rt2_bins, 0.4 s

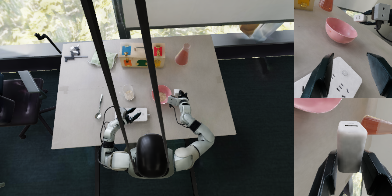R 390 -195 102, 81 -2 -59, 59 -9 80, 27. L 274 79 98, 59 -79 -13, -68 -58 44, 49. Camera 40 33 1037, 32 -2 -95, 0 -100 1

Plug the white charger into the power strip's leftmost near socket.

0 124 146 140 123 70 132 217 146 104 143 99 153 98 104
